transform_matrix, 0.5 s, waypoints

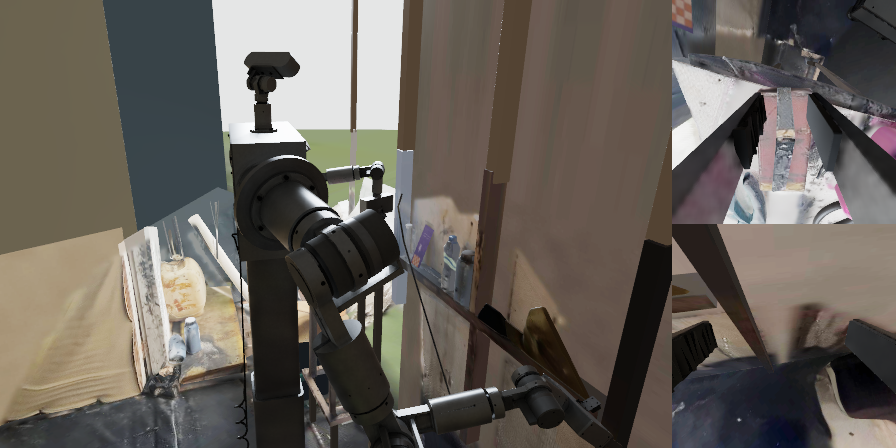R 722 -502 -12, 77 1 -64, 1 -100 0, 96. L 545 735 53, 0 0 -100, -91 -41 0, 30. Base. Head 38 40. Camera -94 -1252 846, 21 92 -34, 98 -22 0
right matrix: 0.644 0.013 0.765 0.722 0.009 -1.000 0.009 -0.502 0.765 0.001 -0.644 -0.012; gripper: 0.096
left matrix: 0.414 -0.910 0.002 0.545 -0.910 -0.414 0.000 0.735 0.001 -0.001 -1.000 0.053; gripper: 0.030
base: 0.000 0.000 0.000
head: 0.662 0.697

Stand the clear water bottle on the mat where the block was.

right matrix: 0.644 0.013 0.765 0.722 0.009 -1.000 0.010 -0.502 0.765 0.000 -0.644 -0.012
left matrix: 0.566 -0.810 0.153 0.597 -0.802 -0.584 -0.126 0.665 0.191 -0.051 -0.980 0.101; gripper: 0.048
base: 0.000 0.000 0.001
head: 0.660 0.696
